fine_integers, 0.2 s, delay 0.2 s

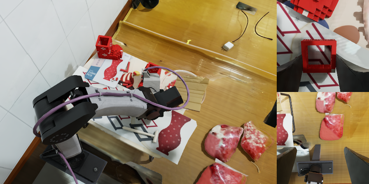R 277 -279 312, 51 -2 -86, -3 -100 0, 87. L 284 75 21, 51 25 -82, 44 -90 0, 54. Camera -20 -21 800, 41 18 -89, 44 -90 1
27662,-27919,31213,30213,-404,8195,8700,28410,7453,2130,-27983,-6474,-8749,5439

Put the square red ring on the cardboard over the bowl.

27664,-27919,31218,30212,-404,8199,8700,28957,6993,4809,-28277,-6895,-9653,4164
